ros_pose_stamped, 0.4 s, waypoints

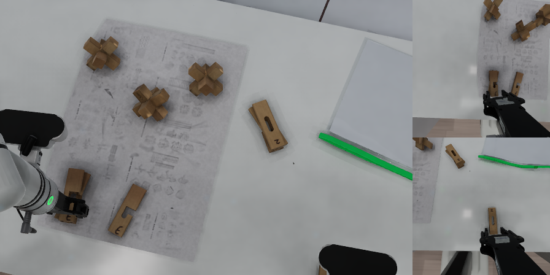R 200 -207 31, 14 2 -99, 8 -100 0, 44. L 239 251 51, 1 0 -100, 13 -99 0, 45. Camera 157 -17 949, 28 7 -96, 26 -97 0
right_pose: {position: {x: 0.2001, y: -0.2069, z: 0.0308}, orientation: {x: -0.996, y: -0.042, z: -0.072, w: 0.005}}
right_gripper: {position: 0.0445}
left_pose: {position: {x: 0.2393, y: 0.2511, z: 0.0507}, orientation: {x: -0.998, y: -0.067, z: -0.003, w: 0.001}}
left_gripper: {position: 0.0454}

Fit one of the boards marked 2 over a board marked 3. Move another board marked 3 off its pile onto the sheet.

right_pose: {position: {x: 0.1996, y: -0.2081, z: 0.0190}, orientation: {x: -0.997, y: -0.042, z: -0.071, w: 0.004}}
right_gripper: {position: 0.0455}
left_pose: {position: {x: 0.2379, y: 0.2504, z: 0.0386}, orientation: {x: -0.998, y: -0.066, z: -0.002, w: 0.000}}
left_gripper: {position: 0.0464}
